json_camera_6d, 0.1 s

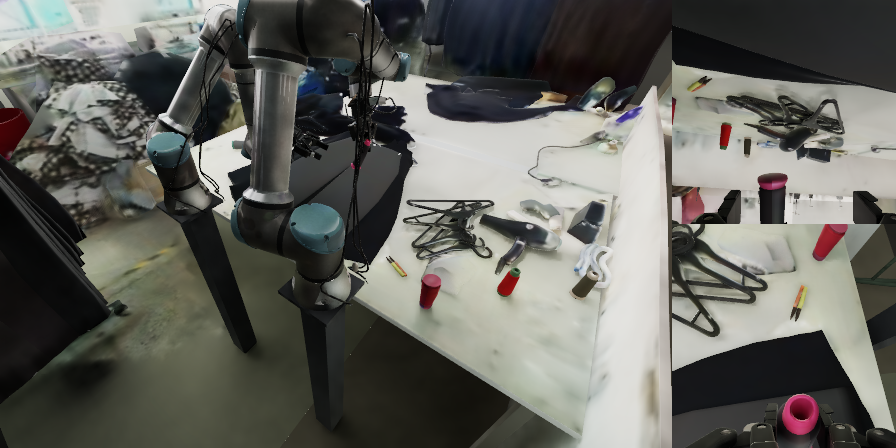R 102 -269 1102, 9 95 29, -69 27 -67, 31. L -46 -275 1183, 89 45 3, 28 -60 75, 82. Camera 847, -1 -75 -66
{"right": {"position": [0.102, -0.269, 1.102], "rotation": [0.715, 0.141, -0.685, -0.693, 0.270, -0.668], "gripper": 0.031}, "left": {"position": [-0.046, -0.275, 1.183], "rotation": [-0.359, 0.664, 0.656, 0.276, -0.596, 0.754], "gripper": 0.082}}

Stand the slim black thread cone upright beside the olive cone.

{"right": {"position": [0.187, -0.217, 1.064], "rotation": [0.690, 0.111, -0.715, -0.711, 0.288, -0.641], "gripper": 0.000}, "left": {"position": [-0.127, -0.320, 1.252], "rotation": [-0.492, 0.621, 0.610, 0.235, -0.580, 0.780], "gripper": 0.082}}
